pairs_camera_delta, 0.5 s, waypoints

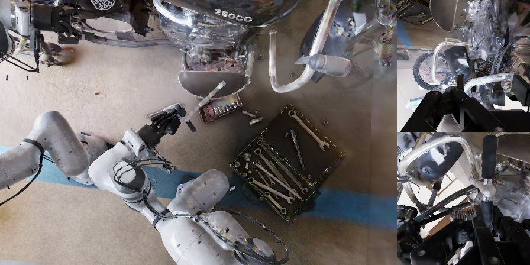R -60 -68 1042, 72 -61 32, -57 -27 77, 19. L -335 -339 991, 90 0 44, -7 -99 14, 68. Camera 1447, 0 -14 -99

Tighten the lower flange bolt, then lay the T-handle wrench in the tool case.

R: position x=+174 y=+93 z=+63 rotation rx=-21.1 ry=-12.0 rz=+27.2 grip=-19 | L: position x=+0 y=+0 z=+0 rotation rx=+0.1 ry=+0.0 rz=+0.0 grip=+1
